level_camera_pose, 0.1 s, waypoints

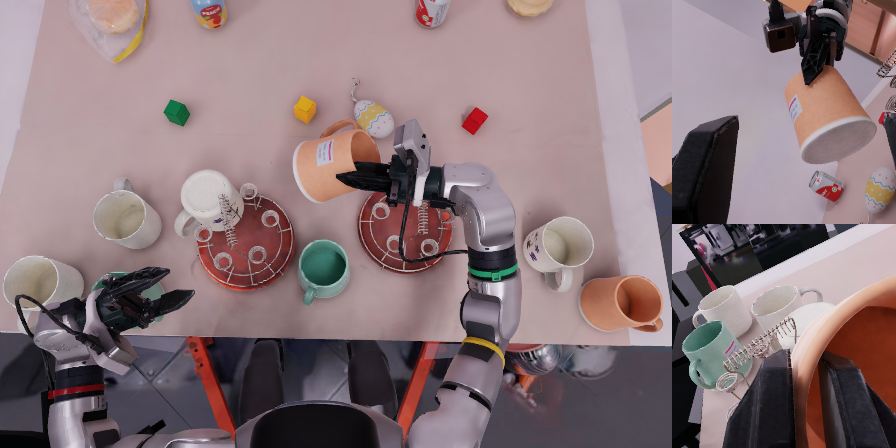R 27 597 232, -98 12 16, 19 38 90, 10. L -197 597 75, 92 -24 31, 34 87 -35, 54. Camera 853, 2 97 26, 100 -2 0
R507649308402512516519538590010 L451649269592476531534587465054

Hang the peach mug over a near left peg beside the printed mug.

R495643297400494492490554584000 L450650268592476531534587465055
